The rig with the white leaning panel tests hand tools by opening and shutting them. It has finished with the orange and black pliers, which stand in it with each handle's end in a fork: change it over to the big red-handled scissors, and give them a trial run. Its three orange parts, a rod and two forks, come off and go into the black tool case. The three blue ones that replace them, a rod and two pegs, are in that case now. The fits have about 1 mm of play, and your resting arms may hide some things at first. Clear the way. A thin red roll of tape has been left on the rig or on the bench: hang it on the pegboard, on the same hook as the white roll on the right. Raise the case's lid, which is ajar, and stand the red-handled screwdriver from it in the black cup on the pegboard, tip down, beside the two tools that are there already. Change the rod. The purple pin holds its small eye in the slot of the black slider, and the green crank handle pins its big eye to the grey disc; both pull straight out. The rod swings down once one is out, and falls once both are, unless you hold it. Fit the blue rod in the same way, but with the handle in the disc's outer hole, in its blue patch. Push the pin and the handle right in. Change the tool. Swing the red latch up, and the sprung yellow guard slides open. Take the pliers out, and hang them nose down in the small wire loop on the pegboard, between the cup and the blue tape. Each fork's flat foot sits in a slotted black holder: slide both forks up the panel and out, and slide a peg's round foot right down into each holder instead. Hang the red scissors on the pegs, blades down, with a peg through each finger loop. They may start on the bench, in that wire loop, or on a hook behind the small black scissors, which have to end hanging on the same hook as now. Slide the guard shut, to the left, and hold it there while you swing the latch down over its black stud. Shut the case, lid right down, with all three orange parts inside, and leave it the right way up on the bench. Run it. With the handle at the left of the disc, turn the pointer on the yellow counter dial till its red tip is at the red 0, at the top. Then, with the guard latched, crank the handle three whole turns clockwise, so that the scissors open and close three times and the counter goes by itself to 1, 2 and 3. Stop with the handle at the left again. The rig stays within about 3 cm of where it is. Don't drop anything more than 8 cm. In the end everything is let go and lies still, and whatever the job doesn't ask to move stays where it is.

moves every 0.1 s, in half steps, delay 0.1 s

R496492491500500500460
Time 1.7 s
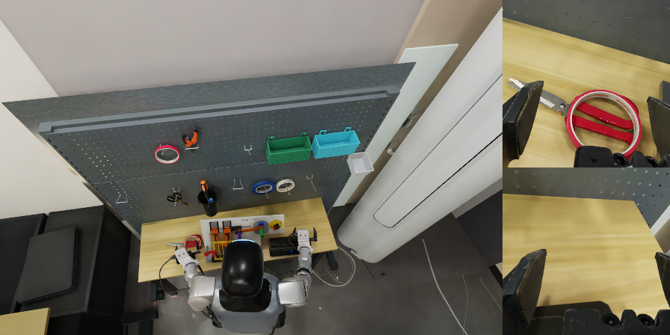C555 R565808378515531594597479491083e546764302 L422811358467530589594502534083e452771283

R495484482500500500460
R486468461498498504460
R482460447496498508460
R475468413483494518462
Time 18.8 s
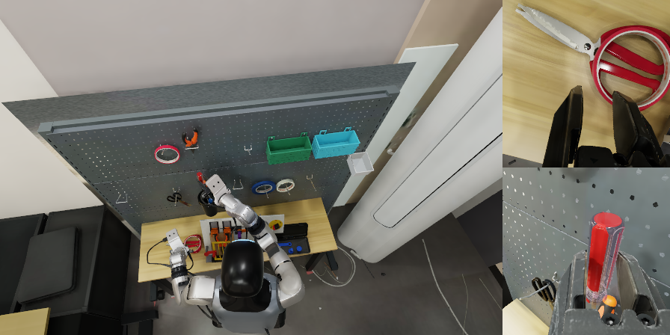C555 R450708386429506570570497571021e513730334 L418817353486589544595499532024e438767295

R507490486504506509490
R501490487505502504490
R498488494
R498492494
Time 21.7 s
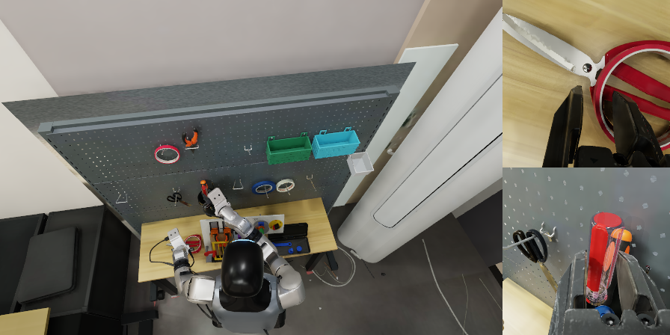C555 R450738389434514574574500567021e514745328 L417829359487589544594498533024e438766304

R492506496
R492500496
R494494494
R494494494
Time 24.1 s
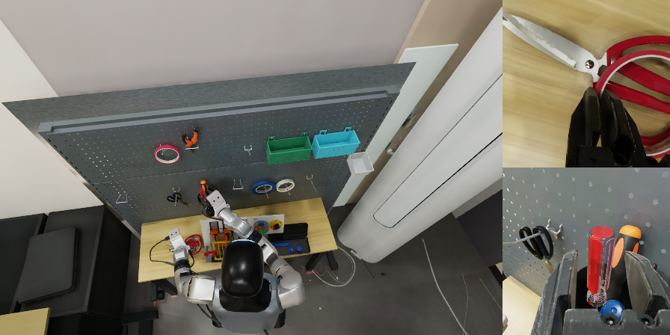C555 R450738386433513573573499568035e516747327 L417827358485589543595501531006e437765302

R575492433503492501500 L488386503510508479495
R580500429508484502500 L477374506514514464495
R601522428512474504500 L476354504525526447495
R609530418516466506500 L493340504535536433495
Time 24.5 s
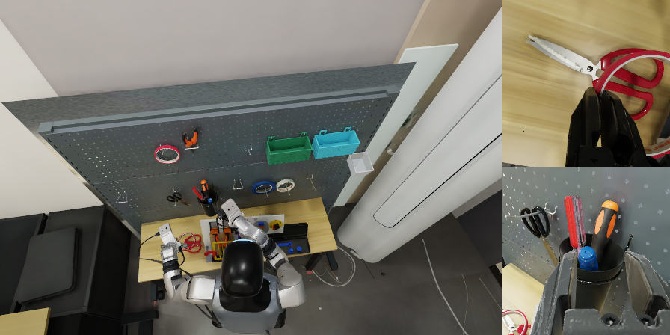C555 R465739377430512571571497570035e528755321 L413808358498588547596489525006e429760299

R617532416519462511500 L527332501546546433495
R615522416522460514500 L557332503554550437495
R619516425523464516500 L599346501558552449495
R619514430523466513500 L619352502561552462495
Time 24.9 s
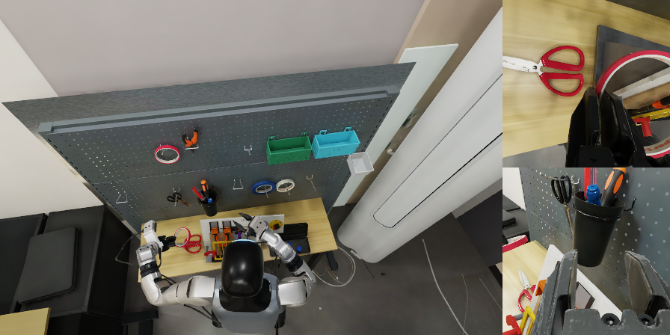C555 R485748362416504555554494584035e552760306 L417783356542569559588452494006e419747293

R609516444522472512500 L642374496553552472495
R603518453518476509500 L650390491549550479495
R586516464514482507500 L659412490539546486495
R576518470511486505500 L664430489534544489495
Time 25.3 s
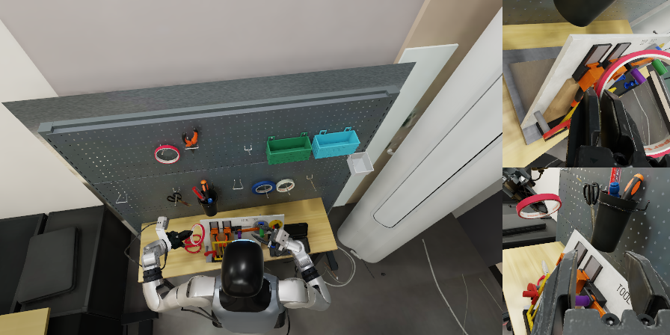C555 R502751351408493537538487592035e561758291 L441765355570543558571446455006e420750290

R557514481508492504500 L667446491524544493495
R545512489 L669464490516544494495
R528508495 L668478498507542496495
R519506499 L665492505499542496495
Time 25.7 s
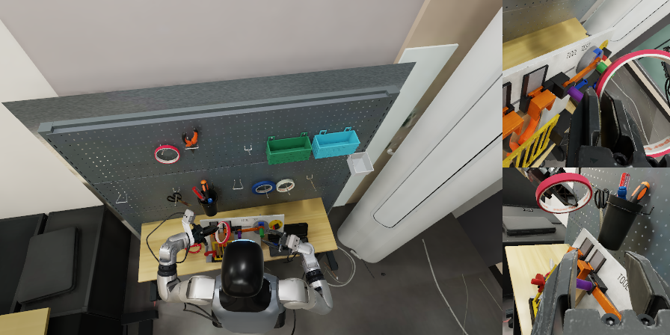C555 R510753347405488530532482593035e562757289 L470755356584530545554452431006e427757300

R514506503 L646506517489538495495e547500591
R514506503 L626518526484532494495e544486584
R514506503 L592522537480524492495
R514506503 L572520543479518490495
